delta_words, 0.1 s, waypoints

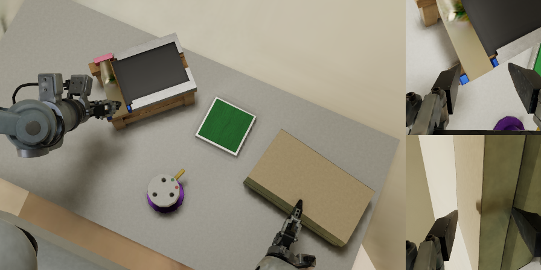R 223 1256 129, 38 44 81, -19 90 -39, 59. L -223 1180 371, 33 85 40, 94 -32 -10, 51. Camera 1380, 0 97 24, 100 0 0

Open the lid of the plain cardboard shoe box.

R right 12 up 51 away 19 tipaway 1 tipright 1 open 1 L left 5 near 50 tipaway 3 cw 13 tipright 8 close 3
